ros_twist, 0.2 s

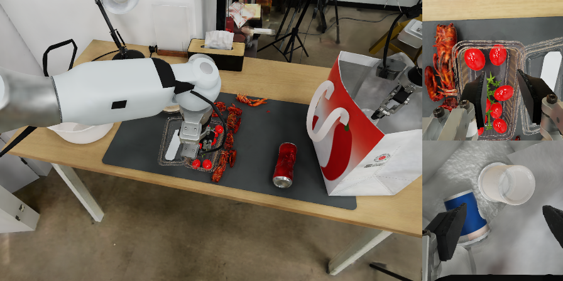R 710 -366 228, 27 4 -96, 83 -52 21, 75. L 558 107 100, 10 7 -99, -5 100 7, 30. Camera 136 -28 753, 58 12 -80, 20 -98 0

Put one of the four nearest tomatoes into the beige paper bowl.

right_twist: {linear: {x: -0.014, y: 0.014, z: 0.139}, angular: {x: 0.01, y: -0.05, z: 0.00}}
right_gripper: {position: 0.075}
left_twist: {linear: {x: 0.000, y: 0.006, z: -0.005}, angular: {x: 0.00, y: 0.00, z: 0.00}}
left_gripper: {position: 0.030}
